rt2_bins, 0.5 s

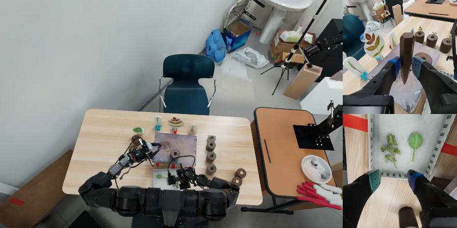R 181 -59 71, 7 13 -99, 96 25 10, 39. L 312 73 260, 55 -79 -27, -83 -54 -13, 17. Camera -124 15 1309, 52 0 -85, 4 -100 2

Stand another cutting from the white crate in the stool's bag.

0 121 135 120 110 133 140 151 128 128 128 128 128 128 255
